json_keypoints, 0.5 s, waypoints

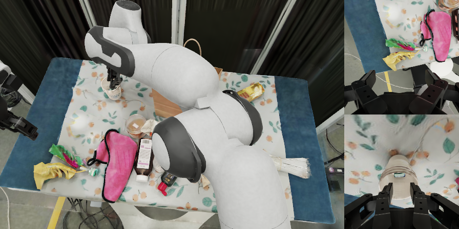R 613 222 103, -19 32 -93, -89 -45 2, 31. L 300 349 305, 0 0 -100, -23 -97 0, 85. Camera 96 -67 866, 46 4 -89, 10 -100 0
{"right": {"points": [635.8, 183.3, 214.1, 636.1, 233.8, 102.2, 590.5, 210.6, 103.3]}, "left": {"points": [299.9, 349.4, 424.6, 287.8, 298.0, 304.7, 311.6, 400.3, 304.4]}}

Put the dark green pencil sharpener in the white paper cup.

{"right": {"points": [638.1, 183.3, 269.1, 640.9, 236.3, 158.5, 595.4, 212.5, 157.9]}, "left": {"points": [300.2, 349.4, 424.2, 287.9, 298.0, 304.4, 311.7, 400.3, 304.1]}}
